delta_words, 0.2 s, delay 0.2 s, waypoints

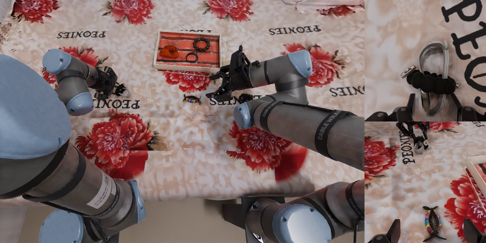R 107 598 402, -75 64 18, 23 0 97, 80. L -303 708 467, 19 93 32, -35 37 -86, 46. Camera 737, 1 92 39, 100 -1 0

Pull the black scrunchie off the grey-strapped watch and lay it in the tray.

R away 1 tipaway 0 close 1 L right 1 down 1 tipaway 0 close 46
